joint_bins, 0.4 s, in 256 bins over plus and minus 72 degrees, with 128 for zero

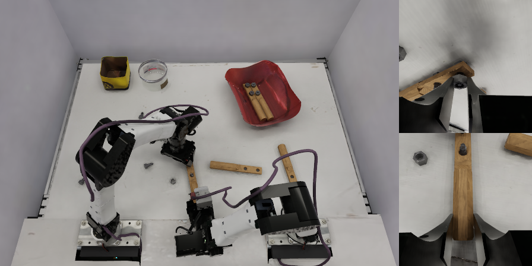R joints 97 112 50 -19 65 84, 90 20 21, 88 19 -44, 21 -98 1, 27. L joints -40 110 71 -50 0 -101, 243 55 38, 0 0 -100, 90 -43 0, 19. Camera -164 18 978, 49 0 -87, -1 -100 0

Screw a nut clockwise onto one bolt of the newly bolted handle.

128 128 128 128 129 128 0 125 138 141 124 128 202 0
